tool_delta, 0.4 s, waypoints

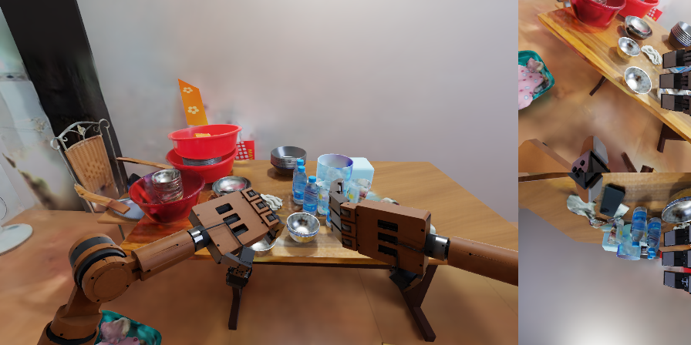R 318 401 491, 78 19 60, 39 60 -70, 114, tips -129 -30 147, -227 -163 110, -204 -195 108, -177 -221 95. L -60 463 436, -38 92 8, 0 -8 100, 115, tips -132 40 142, -207 171 112, -182 201 111, -154 226 99. Base. Camera 642, -1 45 89, 100 2 0

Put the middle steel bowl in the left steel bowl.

R500500500t500500500i501500501m500500500r501500500 L500500500500500500499t500500500i500500500m501499501r501499501 B519497503
